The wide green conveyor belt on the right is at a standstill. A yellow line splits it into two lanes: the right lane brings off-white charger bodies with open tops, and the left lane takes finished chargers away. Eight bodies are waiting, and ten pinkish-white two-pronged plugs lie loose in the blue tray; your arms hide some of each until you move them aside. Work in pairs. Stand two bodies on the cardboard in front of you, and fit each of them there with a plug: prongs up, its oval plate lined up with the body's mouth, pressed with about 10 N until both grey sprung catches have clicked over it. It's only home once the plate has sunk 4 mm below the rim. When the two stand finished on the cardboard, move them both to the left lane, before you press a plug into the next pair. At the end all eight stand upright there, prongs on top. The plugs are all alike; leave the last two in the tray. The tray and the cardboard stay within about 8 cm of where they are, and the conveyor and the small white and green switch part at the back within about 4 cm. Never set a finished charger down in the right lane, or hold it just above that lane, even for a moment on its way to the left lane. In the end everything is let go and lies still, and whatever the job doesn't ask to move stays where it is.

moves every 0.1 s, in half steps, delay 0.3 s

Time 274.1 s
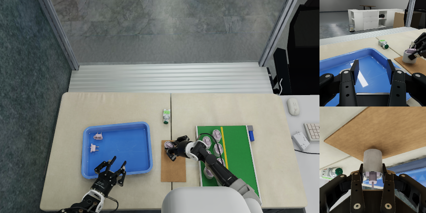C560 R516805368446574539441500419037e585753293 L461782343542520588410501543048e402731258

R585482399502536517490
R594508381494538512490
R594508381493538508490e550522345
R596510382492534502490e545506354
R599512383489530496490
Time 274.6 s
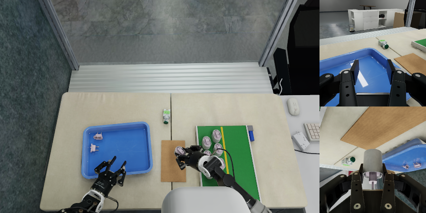C560 R530790352450567554423494436037e601759273 L461782343542520588410501543048e402731258

R602522395491516486490
R604532403494506478490
R572552438496502482490
R537570467497500490490
R514554487
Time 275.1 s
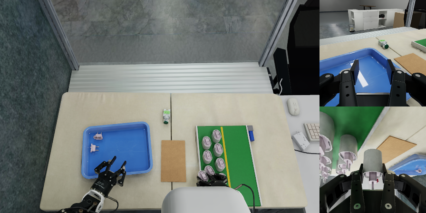C560 R554792325466571561410495456037e614758243 L461782343542520588410501543048e402731258

R505532493
R501512497500500500514
R499506498500500500514
R499502498500500500511
hold
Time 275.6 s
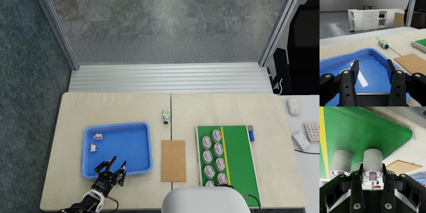C560 R562803319471574561410500457038e619754235 L461782343542520588410501543048e402731258

hold
hold
R504478494
R506456486
R511430486
R509414487
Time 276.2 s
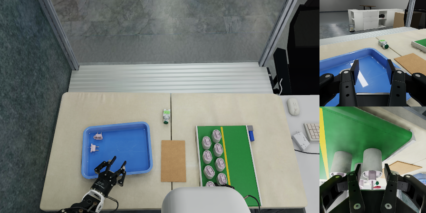C560 R562803318471574561410500457049e619754234 L461782343542520588410501543048e402731258

R498424505
R491444522
R493468521
R496486511
hold
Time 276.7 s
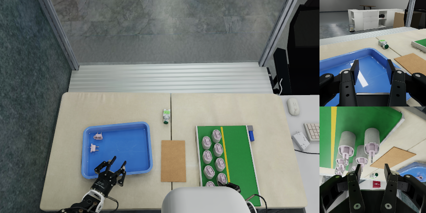C560 R563788316471575560410500457049e623751235 L461782343542520588410501543048e402731258

hold
hold
hold
hold
hold
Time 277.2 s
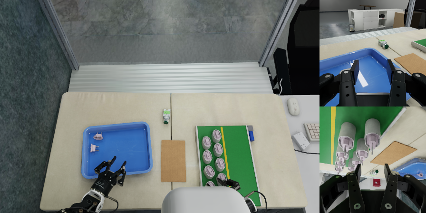C560 R562784319471574561410501457049e622752238 L461782343542520588410501543048e402731258

hold
hold
hold
hold
hold
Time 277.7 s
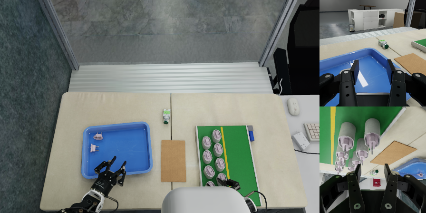C560 R562784319471574561410500457049e622752238 L461782343542520588410501543048e402731258

hold
hold
hold
hold
hold
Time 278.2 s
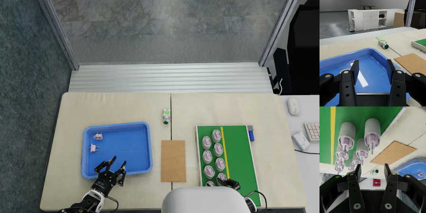C560 R562784319471574561410500457049e622752238 L461782343542520588410501543048e402731258

done
